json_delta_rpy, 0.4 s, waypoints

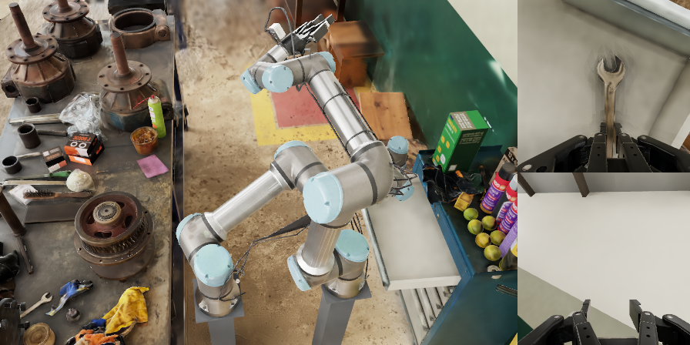R 485 -206 1403, 42 -83 37, -87 -25 43, 56. L 415 -569 602, 5 -16 -99, 95 30 0, 13. Camera -790 202 2138, 67 -10 -73, -15 -99 0

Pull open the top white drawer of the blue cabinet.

{"right": {"position": {"x": 0.3, "y": 0.2, "z": 0.2}, "rotation": {"roll": 0.2, "pitch": -0.1, "yaw": 0.0}, "grip": 0.63}, "left": {"position": {"x": -1.0, "y": 1.0, "z": -8.0}, "rotation": {"roll": 0.1, "pitch": 0.0, "yaw": 0.1}, "grip": 0.00}}
